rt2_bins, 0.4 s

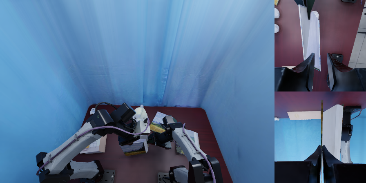R 164 -52 137, -10 71 -70, -99 -10 3, 2. L 121 28 269, 4 -53 -85, -99 -13 4, 25. Camera -115 -22 881, 69 4 -72, 5 -100 -1

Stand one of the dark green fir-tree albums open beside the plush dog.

0 128 128 128 128 128 128 255 126 139 111 128 127 129 181
